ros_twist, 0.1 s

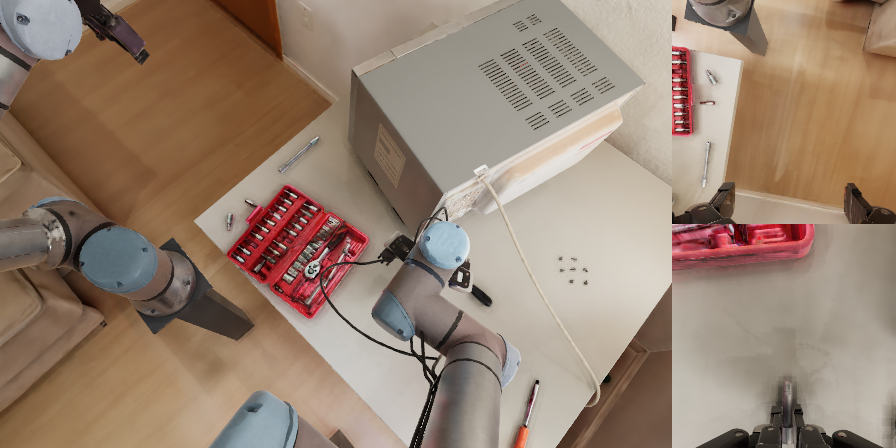R 420 -84 17, 0 0 -100, 100 7 0, 11. L 250 534 374, 18 4 -98, -22 97 0, 88. Camera 160 -116 928, 24 26 -93, 74 -67 0

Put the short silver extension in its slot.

right_twist: {linear: {x: -0.017, y: 0.006, z: 0.107}, angular: {x: 0.00, y: -0.01, z: -0.13}}
right_gripper: {position: 0.000}
left_twist: {linear: {x: 0.000, y: 0.000, z: 0.000}, angular: {x: 0.00, y: 0.00, z: 0.00}}
left_gripper: {position: 0.087}
